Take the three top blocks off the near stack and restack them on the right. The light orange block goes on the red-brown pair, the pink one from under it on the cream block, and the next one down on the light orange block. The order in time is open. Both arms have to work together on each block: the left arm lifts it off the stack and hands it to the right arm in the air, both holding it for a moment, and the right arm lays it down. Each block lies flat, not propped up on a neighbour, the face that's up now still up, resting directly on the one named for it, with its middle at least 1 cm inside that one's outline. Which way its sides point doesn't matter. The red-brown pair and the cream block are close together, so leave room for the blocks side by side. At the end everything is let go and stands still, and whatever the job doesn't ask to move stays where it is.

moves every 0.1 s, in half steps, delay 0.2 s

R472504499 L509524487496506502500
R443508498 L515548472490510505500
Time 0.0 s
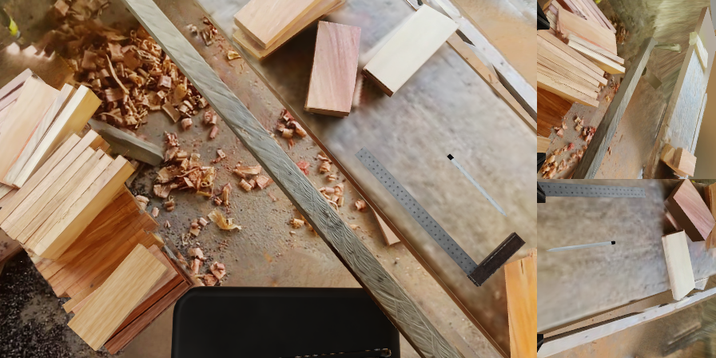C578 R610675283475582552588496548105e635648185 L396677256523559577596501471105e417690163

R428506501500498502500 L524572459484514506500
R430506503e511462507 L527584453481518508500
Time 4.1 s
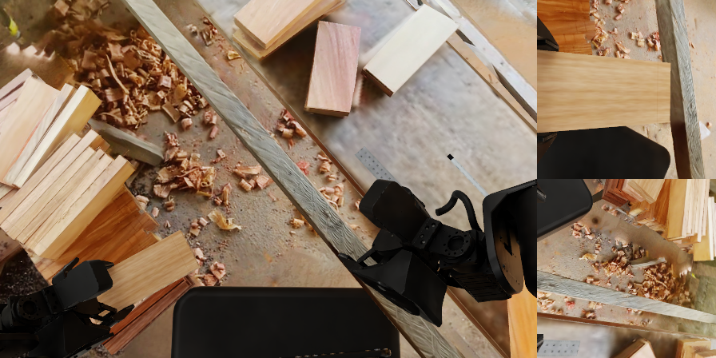C578 R526694275451582530551499586105e631629246 L439727257546587519538500407074e402677164

R404546502498470500500 L585478570500550500490
R429542509498486498500 L585478568500550500490
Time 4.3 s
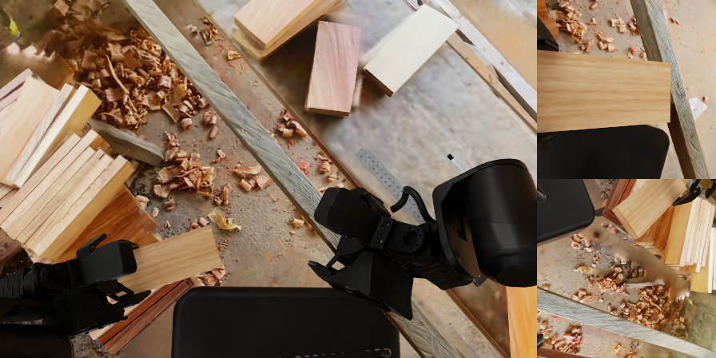C578 R514698274447582523538499593105e623629259 L448725264549587510521500402074e395678179

R445534514 L583478570500550500490
R473520509 L579480566502546500490
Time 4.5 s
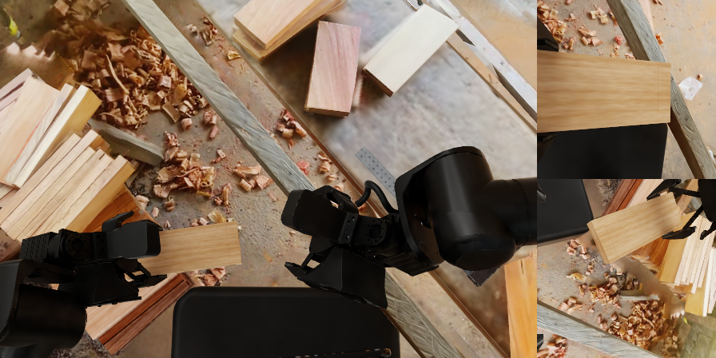C578 R506702275446582519532499595105e615631267 L457722271550587501502500400074e394679195

R492508503 L570482561502540500490
L555484549500530500490e526494598
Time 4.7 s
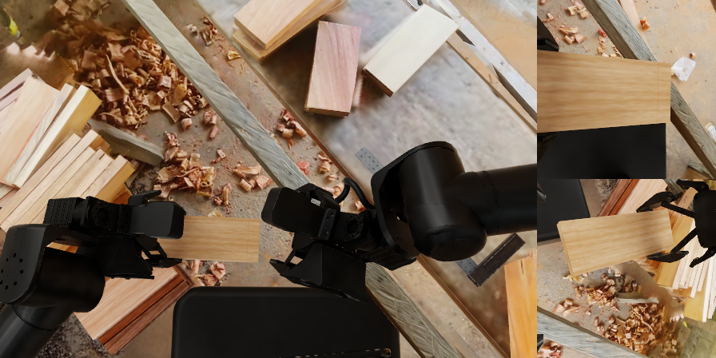C578 R502705276446582519532499595105e611632270 L465720277550586493485500401074e397682208

L544486540500522502490e516480579
L520492522500512502490
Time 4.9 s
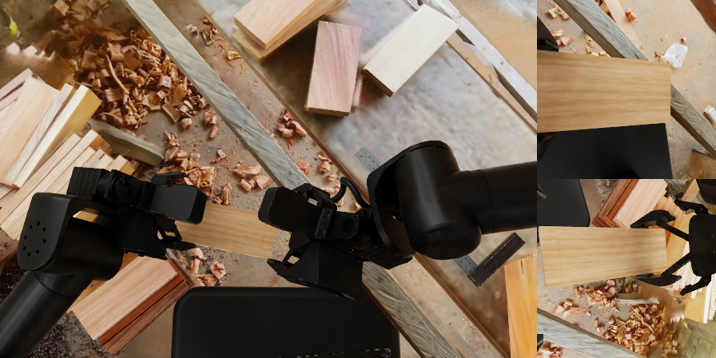C578 R502705276446582519532500595105e611632270 L472719282549586487474500404074e400682218

L509498505
hold
